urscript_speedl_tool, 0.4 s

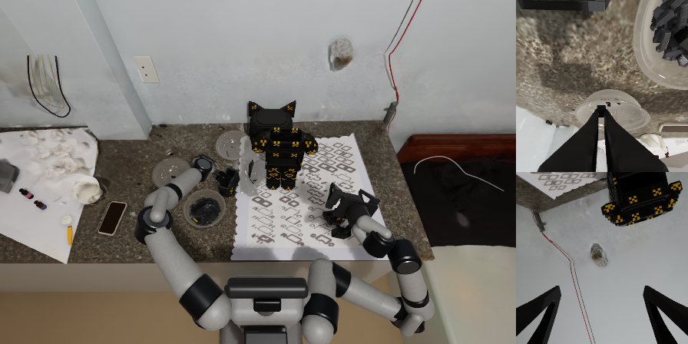R 259 715 399, -1 36 93, -96 -27 9, 89. L -249 1018 646, -33 91 25, -38 11 -92, 6. Camera 1140, 0 84 54, 100 0 0

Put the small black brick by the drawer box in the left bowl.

speedl(in_tool([0.000, 0.000, 0.000, 0.00, 0.00, 0.00]), a=5) # right
rq_move(0) # right
speedl(in_tool([-0.123, 0.010, 0.062, 0.04, 0.18, -0.40]), a=5) # left
rq_move(255) # left
